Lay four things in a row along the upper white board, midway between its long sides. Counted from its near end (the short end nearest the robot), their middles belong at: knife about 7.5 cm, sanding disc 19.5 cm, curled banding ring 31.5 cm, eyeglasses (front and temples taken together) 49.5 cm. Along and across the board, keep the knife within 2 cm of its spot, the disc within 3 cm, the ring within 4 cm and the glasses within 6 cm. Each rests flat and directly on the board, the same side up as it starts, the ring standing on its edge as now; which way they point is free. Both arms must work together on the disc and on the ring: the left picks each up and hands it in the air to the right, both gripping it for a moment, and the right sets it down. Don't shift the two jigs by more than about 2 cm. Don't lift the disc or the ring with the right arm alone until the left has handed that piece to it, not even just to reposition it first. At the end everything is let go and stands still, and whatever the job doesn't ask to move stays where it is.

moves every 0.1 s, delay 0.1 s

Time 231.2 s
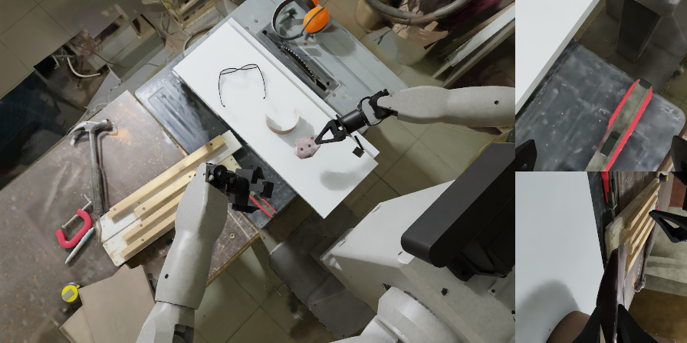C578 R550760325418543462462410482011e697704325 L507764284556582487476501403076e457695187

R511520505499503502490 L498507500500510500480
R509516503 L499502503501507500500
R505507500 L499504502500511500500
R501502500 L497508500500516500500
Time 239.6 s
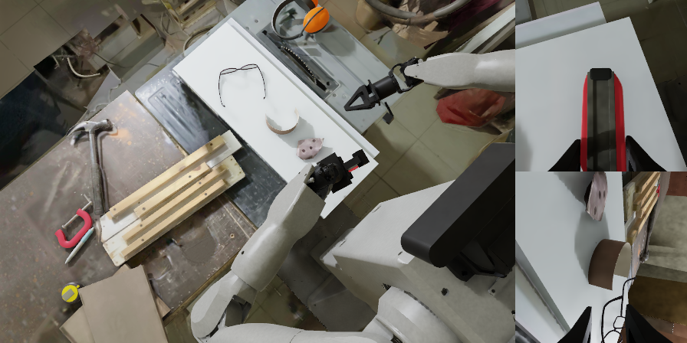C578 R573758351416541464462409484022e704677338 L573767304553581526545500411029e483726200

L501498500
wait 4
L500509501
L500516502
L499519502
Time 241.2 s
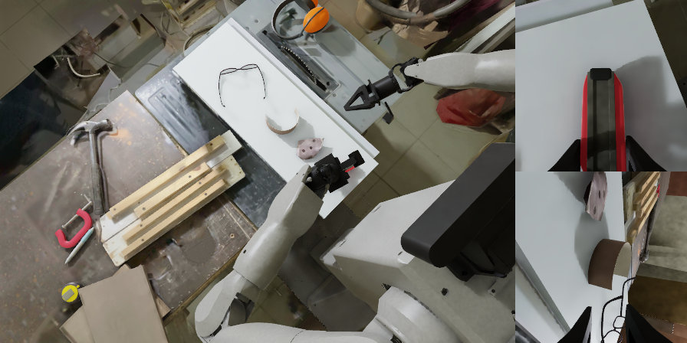C578 R573757351416541464462409484022e704677338 L573776306553580527546499411029e486728200

L500504499
L500502499
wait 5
L500500500500500501527
L500500500500500501527
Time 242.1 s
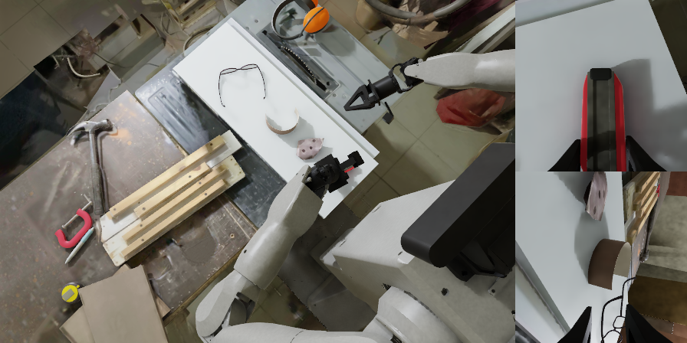C578 R573757351416541464462409484022e704677338 L572777306553581527546500411032e486728200

L500500500500500500524
L500499500500500500506
L500500500
hold
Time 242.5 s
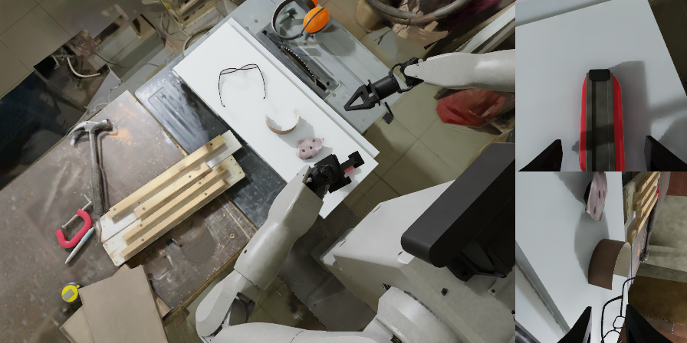C578 R573757351416541464462409484022e704677338 L573777306553581527546500411055e486728200

hold
L497486499
L494472498
L492461496
L485457498
L486463498
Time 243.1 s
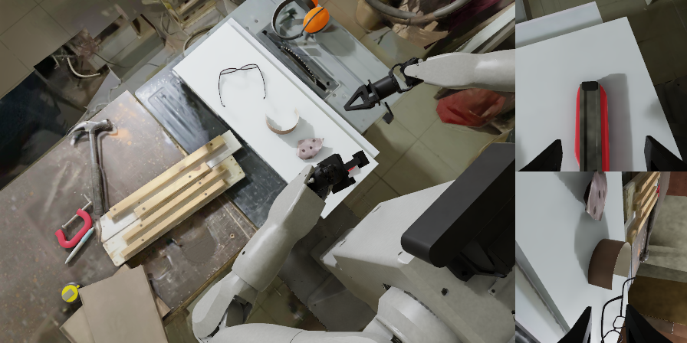C578 R573757351416541464462409484022e704677338 L572764304553581527545500411055e483726200

L491469496
L495483497
L497495498
L498501499
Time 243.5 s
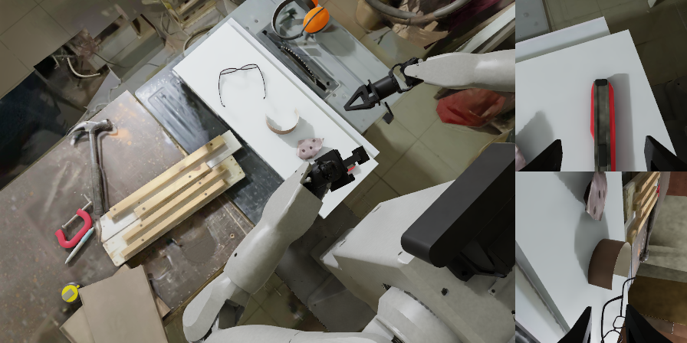C578 R573757351416541464462409484022e704677338 L569755304553580528545501411055e479723200

L498501499
L499501499
L499501499
L499501498
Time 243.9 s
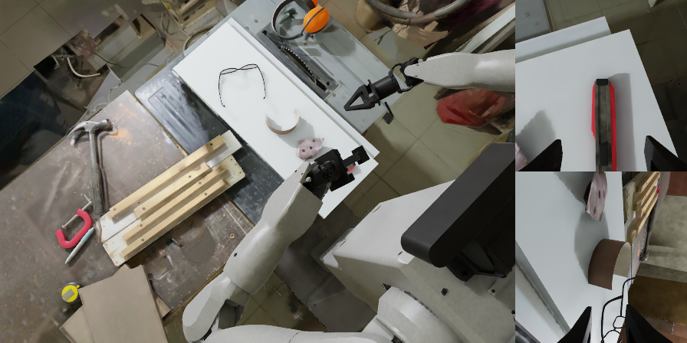C578 R573757351416541464462409484022e704677338 L569755304553580528545501411055e479723201

L499501499
L499501499
L499501499
L499501498
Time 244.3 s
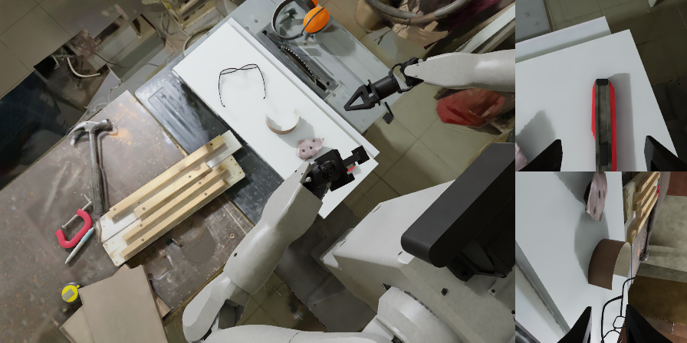C578 R573757351416541464462409484022e704677338 L569755304553580528545501411055e479723201

L499501499
hold
hold
hold
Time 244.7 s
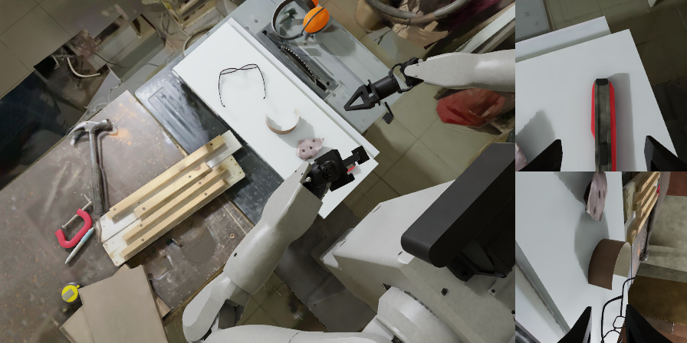C578 R573757351416541464462409484022e704677338 L569755304553580528545501411055e479723201

done
